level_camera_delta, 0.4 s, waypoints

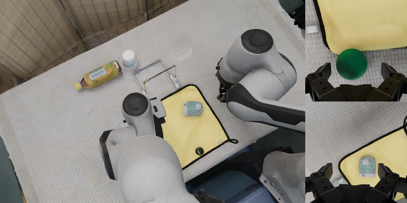R 240 829 277, 0 100 0, -1 0 -100, 78. L -42 958 159, 1 100 0, 35 0 -94, 85. Camera 1018, 0 97 26, 100 0 0

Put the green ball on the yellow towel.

R500500500500500500499 L495522506500501500501
